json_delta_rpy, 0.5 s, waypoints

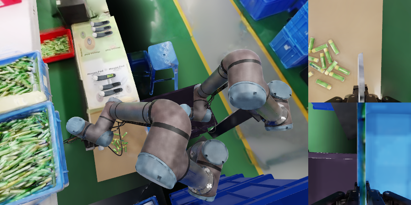R 251 197 -78, 2 4 -100, 34 94 5, 12. L 470 646 97, 0 0 -100, 39 92 0, 10. Camera 109 510 1147, 28 -24 -93, -64 -77 0

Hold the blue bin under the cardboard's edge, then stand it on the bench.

{"right": {"position": {"x": -5.3, "y": 8.2, "z": 9.9}, "rotation": {"roll": 0.4, "pitch": 0.1, "yaw": -3.6}, "grip": 0.00}, "left": {"position": {"x": 0.2, "y": 0.1, "z": -0.2}, "grip": 0.00}}
